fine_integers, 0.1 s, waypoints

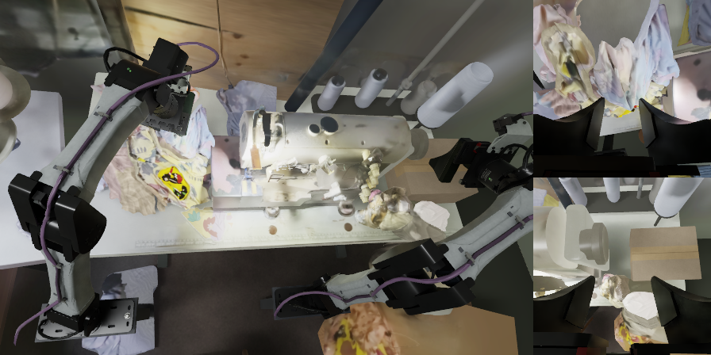R 272 -557 309, 83 -1 -55, -2 -100 -1, 87. L 422 91 180, 39 -9 -92, -26 -97 -1, 52. Camera 3 -3 852, 38 -19 -90, -8 -98 17
27154,-55730,30876,-27678,346,-14849,8699,42181,9094,17982,30067,-3966,6345,5238

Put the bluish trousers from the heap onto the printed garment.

27158,-55706,30891,-27667,343,-14853,8700,42604,9052,17389,30026,-3922,6423,5222
